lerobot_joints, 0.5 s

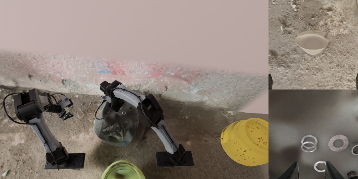R joints 48 136 116 -72 0 -10, 306 25 290, -2 -2 -100, 84 -53 0, 31. L joints 26 128 62 -19 29 78, 355 394 165, 28 -40 -87, -80 -59 1, 97. Camera -149 -49 1232, 54 -3 -84, -2 -100 3
{"right_j1.pos": 47.5, "right_j2.pos": 135.8, "right_j3.pos": 116.3, "right_j4.pos": -71.9, "right_j5.pos": 0.0, "right_j6.pos": -10.0, "right_grip.pos": 32, "left_j1.pos": 26.1, "left_j2.pos": 127.9, "left_j3.pos": 61.9, "left_j4.pos": -19.2, "left_j5.pos": 29.4, "left_j6.pos": 78.3, "left_grip.pos": 99}

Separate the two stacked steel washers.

{"right_j1.pos": 48.2, "right_j2.pos": 137.1, "right_j3.pos": 111.0, "right_j4.pos": -65.5, "right_j5.pos": 0.0, "right_j6.pos": 0.0, "right_grip.pos": 33, "left_j1.pos": 26.1, "left_j2.pos": 127.9, "left_j3.pos": 61.9, "left_j4.pos": -19.2, "left_j5.pos": 29.4, "left_j6.pos": 78.3, "left_grip.pos": 100}
